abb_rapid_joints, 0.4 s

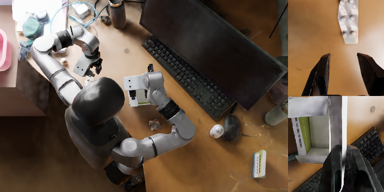R joints -85 -36 55 -25 -5 36 84, 231 34 169, 8 34 -94, 54 78 33, 9. L joints -12 90 -19 -9 8 -62 -72, 129 227 67, -20 -17 -97, -30 95 -11, 37. Camera -62 -281 1528, 18 20 -96, 74 -67 0
T_ROB_R: MoveAbsJ [-85.4,-36.0,55.5,-24.9,-4.6,36.4,84.0], vmax, fine, tool0;
T_ROB_R: g_MoveTo 8.7;
T_ROB_L: MoveAbsJ [-12.2,90.1,-18.9,-9.1,8.0,-61.8,-72.3], vmax, fine, tool0;
T_ROB_L: g_MoveTo 37.4;

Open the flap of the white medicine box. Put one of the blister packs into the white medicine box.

T_ROB_R: MoveAbsJ [-97.6,-20.1,66.6,10.9,3.1,23.8,88.9], vmax, fine, tool0;
T_ROB_R: g_MoveTo 0.0;
T_ROB_L: MoveAbsJ [-9.6,91.4,-19.4,-13.5,9.7,-54.6,-73.4], vmax, fine, tool0;
T_ROB_L: g_MoveTo 50.4;
